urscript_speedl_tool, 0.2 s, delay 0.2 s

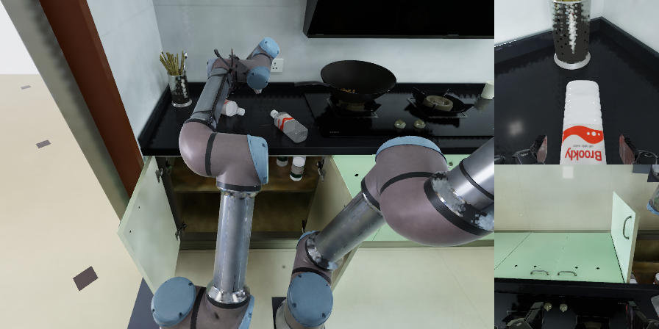R 539 186 411, 10 87 49, -99 10 3, 88. L -90 495 1035, -57 76 31, 49 1 87, 80. Camera 583, 1 66 75, 100 -1 0

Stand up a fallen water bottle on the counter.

speedl(in_tool([0.000, 0.000, 0.000, 0.00, 0.00, 0.00]), a=5) # right
rq_move(0) # right
speedl(in_tool([-0.011, 0.001, 0.032, 0.00, 0.00, 0.00]), a=5) # left
rq_move(34) # left
